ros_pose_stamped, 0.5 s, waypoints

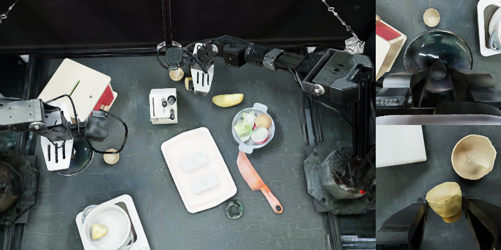R 302 -65 23, 3 33 -94, 100 -9 0, 34. L 52 244 175, 0 0 -100, -99 -12 0, 25. Camera -215 -23 1007, 36 -2 -93, -4 -100 1
right_pose: {position: {x: 0.3018, y: -0.0652, z: 0.0226}, orientation: {x: -0.726, y: -0.666, z: -0.125, w: 0.115}}
right_gripper: {position: 0.0342}
left_pose: {position: {x: 0.0515, y: 0.2437, z: 0.1753}, orientation: {x: -0.748, y: 0.664, z: 0.000, w: 0.001}}
left_gripper: {position: 0.0254}

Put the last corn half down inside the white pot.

right_pose: {position: {x: 0.2524, y: -0.0749, z: 0.1034}, orientation: {x: -0.727, y: -0.663, z: -0.134, w: 0.116}}
right_gripper: {position: 0.0000}
left_pose: {position: {x: 0.0517, y: 0.2439, z: 0.1756}, orientation: {x: -0.747, y: 0.665, z: 0.001, w: 0.001}}
left_gripper: {position: 0.0000}
